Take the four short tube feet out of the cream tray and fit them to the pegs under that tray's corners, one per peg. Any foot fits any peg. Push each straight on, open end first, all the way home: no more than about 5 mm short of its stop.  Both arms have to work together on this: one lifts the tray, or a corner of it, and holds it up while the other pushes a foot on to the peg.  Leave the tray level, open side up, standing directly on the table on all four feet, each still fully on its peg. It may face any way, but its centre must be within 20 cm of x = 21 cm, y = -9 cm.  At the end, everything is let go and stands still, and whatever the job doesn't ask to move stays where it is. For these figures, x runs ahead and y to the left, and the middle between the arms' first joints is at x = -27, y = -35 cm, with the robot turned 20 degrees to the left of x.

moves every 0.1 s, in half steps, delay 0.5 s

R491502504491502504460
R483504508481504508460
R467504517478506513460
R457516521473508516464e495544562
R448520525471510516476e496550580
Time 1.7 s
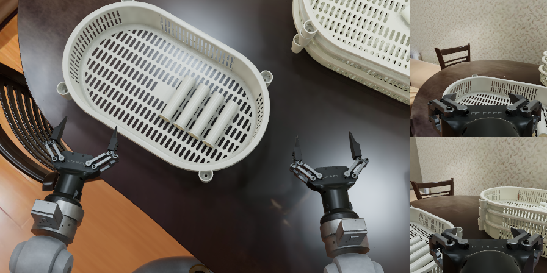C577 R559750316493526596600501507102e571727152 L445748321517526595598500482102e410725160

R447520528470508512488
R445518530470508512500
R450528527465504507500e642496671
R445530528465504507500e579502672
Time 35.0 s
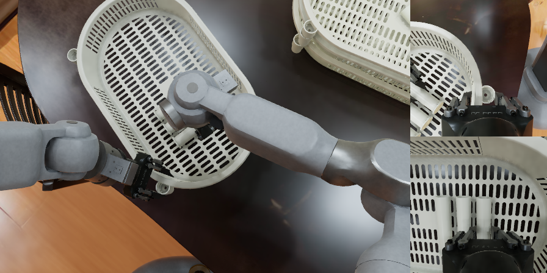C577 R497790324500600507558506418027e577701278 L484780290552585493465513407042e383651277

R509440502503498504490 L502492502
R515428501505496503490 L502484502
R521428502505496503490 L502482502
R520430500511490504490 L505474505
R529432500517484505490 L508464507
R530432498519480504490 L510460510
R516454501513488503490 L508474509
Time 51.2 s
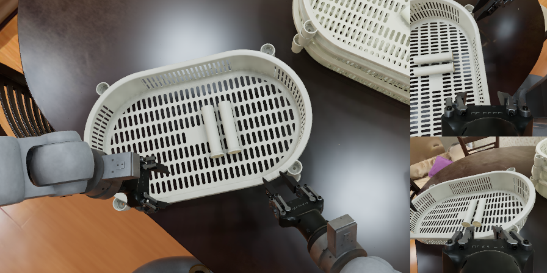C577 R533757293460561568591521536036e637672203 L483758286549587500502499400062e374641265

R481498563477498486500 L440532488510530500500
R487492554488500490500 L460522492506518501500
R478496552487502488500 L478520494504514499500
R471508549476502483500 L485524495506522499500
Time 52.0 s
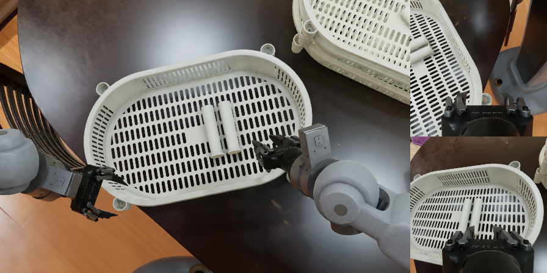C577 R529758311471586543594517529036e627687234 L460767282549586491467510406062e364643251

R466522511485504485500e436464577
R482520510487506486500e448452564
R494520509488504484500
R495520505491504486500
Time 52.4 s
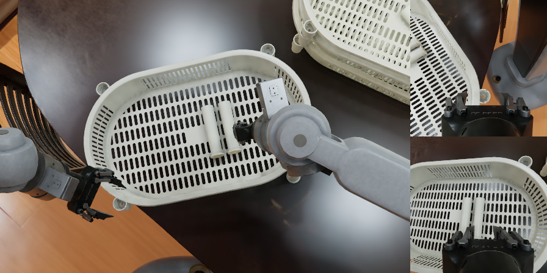C577 R521760319483595527596510525036e615688256 L459769281548587489461510409062e364644252

R495516503494504489500e464464534
R496512501494502493500e472452530
R501508506496502493500
R499512504497502495500
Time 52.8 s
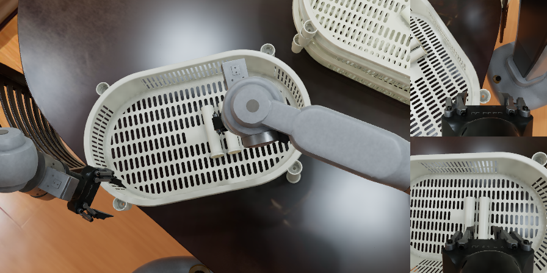C577 R515766320497599515598500521036e601682273 L459769281548587489461510409062e364644251

R498514502497502496500e479468519
R500510500e483454518
R503500505
hold
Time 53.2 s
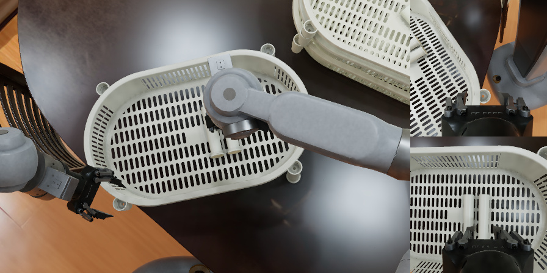C577 R514769320503599511598495519036e595677278 L459769281548587489461510409062e364644251

hold
hold
hold
hold
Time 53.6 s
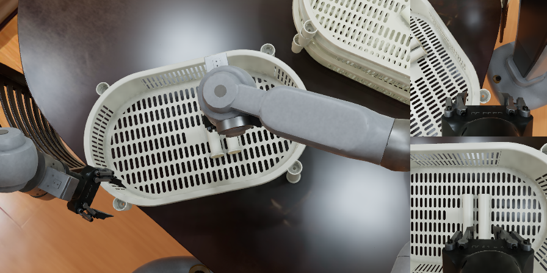C577 R514771320505599509598493517036e592672281 L459769281548587489461510409062e364644252

hold
R501526506503500493500 L502508502
R503550514504500489500 L502516502
R503542504503500493500 L502512502
R505536505501500496500e482490510 L502518502
R505538505e480488510 L505524503
R509530506501500496500 L504522501
R509524504 L504520501
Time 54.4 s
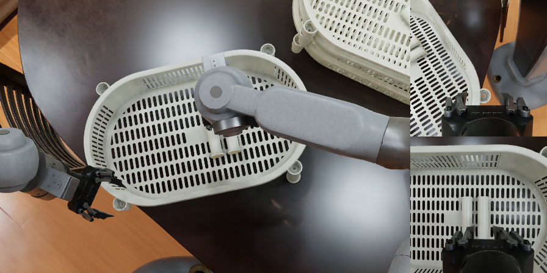C577 R514774322508599511598490517036e590672282 L459771281548587489461510409062e365644252

R504524499 L504520501
R504522499 L504520499
R502518500e493498504 L504516501
R502510500e495492503 L504510501
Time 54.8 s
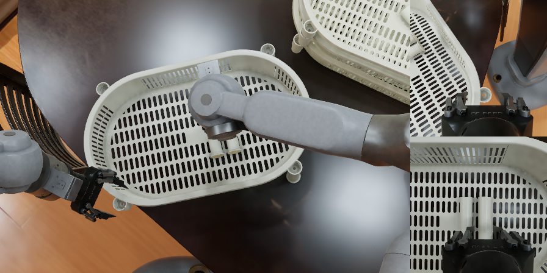C577 R515782323511599512598487517036e585673284 L459775281548587489461510409062e367646256

R504506501 L504510501
R502506502 L504512501
R502508500 L502514500
R502506500 L502508502
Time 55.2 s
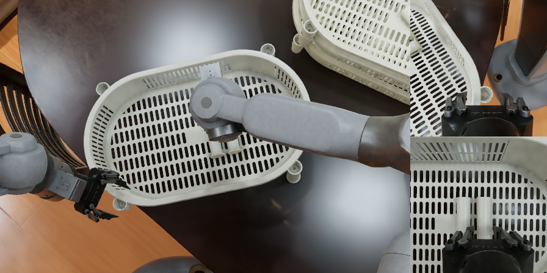C577 R515787323511599512598487517036e585674284 L460779281548587489461510408062e368647260

L502504502
L504500501e498508498
R500502500502500500464 L502500500498500498460e497508496
R500502500502500500464 L502500500498500498460
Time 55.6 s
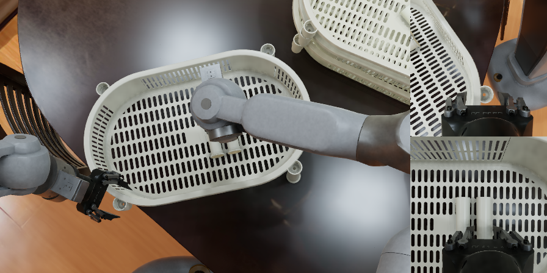C577 R516787323511599512598487517036e584674284 L460782281548587489461510408062e369648261

R499500496500498500475 L500500502500498498460
R499500496498498500475 L502500500500500500460
R499502496498498500475 L502500500500500500460
L502500498500500500460
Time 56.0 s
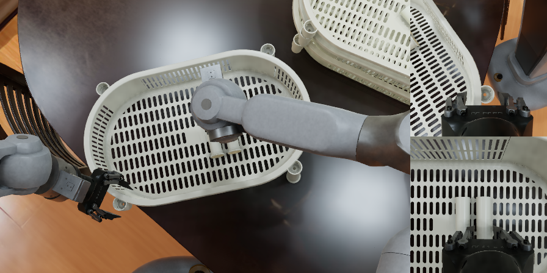C577 R516788324511599513598487516026e584674284 L460782281548587488460510409051e370649262

hold
hold
hold
hold
